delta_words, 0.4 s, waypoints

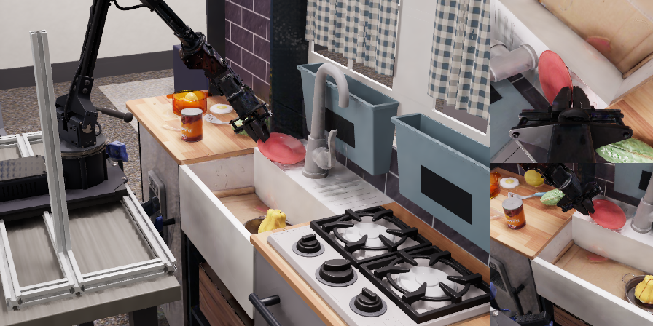R 31 513 1292, 56 81 -17, -68 57 47, 5. Camera 697, 0 41 91, 100 0 0

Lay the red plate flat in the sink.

R left 12 up 11 near 22 tipaway 1 cw 5 close 5
